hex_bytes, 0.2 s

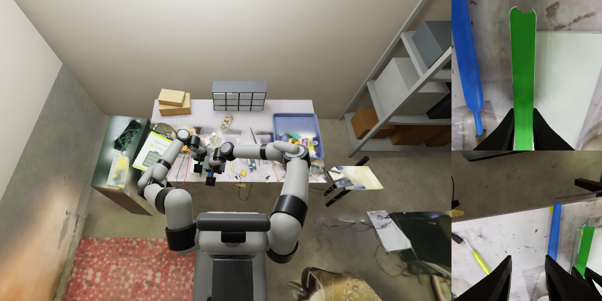R -65 1121 472, -1 100 0, -98 -1 17, 30. L -135 1183 561, 0 100 0, -99 0 14, 16. Camera 1205, -1 89 46, 100 1 0

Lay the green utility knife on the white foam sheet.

800800800800800800A587FB8057FE8037FF7FAAEA
